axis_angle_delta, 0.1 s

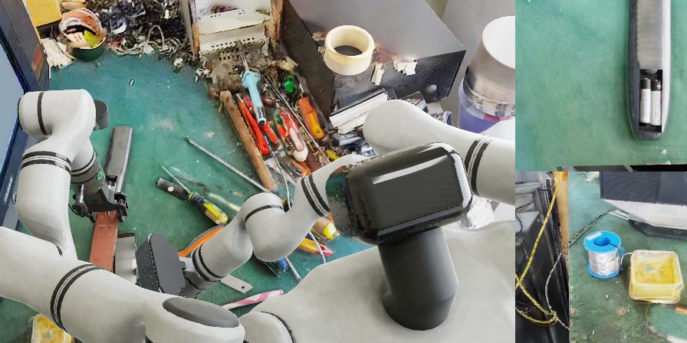R 225 313 18, 4 73 -68, 100 -6 -1, 0. L 423 296 42, 11 -3 -99, -31 -95 0, 41. Camera -159 221 956, 53 -19 -83, -34 -94 0

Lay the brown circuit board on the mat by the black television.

right position: 0.0 -0.3 -0.3; rotation: -0.94 -0.31 0.14 0.9
left position: 2.3 2.6 0.6; rotation: -0.28 -0.65 0.71 0.6; gripper: 3.2
